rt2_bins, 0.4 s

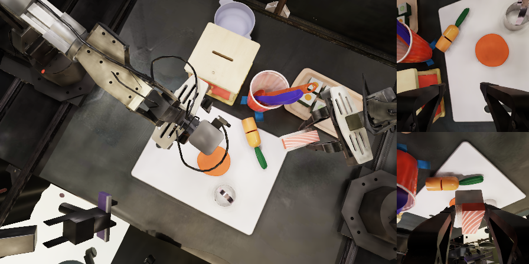R 59 -186 152, -23 30 -92, -75 -66 -3, 35. L -11 45 143, 19 -41 -89, -95 16 -28, 50. Camera -137 -9 707, 18 8 -98, 43 -90 0

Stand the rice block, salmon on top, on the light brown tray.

0 154 103 123 126 127 152 255 132 131 125 145 117 109 33
